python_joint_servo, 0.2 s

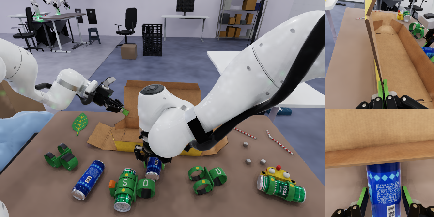R joints 20 19 33 -122 -20 139 73, 368 38 23, 9 -1 -100, -8 -100 0, 66. L joints 23 40 -29 -94 -46 107 110, 623 193 96, -21 -87 -45, -96 9 27, 4. Camera -113 2 595, 84 1 -54, 2 -100 1
right.servo_j([0.341, 0.335, 0.571, -2.128, -0.352, 2.420, 1.279])
right.gripper.move(0.066)
left.servo_j([0.405, 0.701, -0.507, -1.636, -0.797, 1.869, 1.912])
left.gripper.move(0.004)

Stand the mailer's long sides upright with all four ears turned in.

right.servo_j([0.341, 0.335, 0.571, -2.128, -0.354, 2.420, 1.278])
left.gripper.move(0.000)
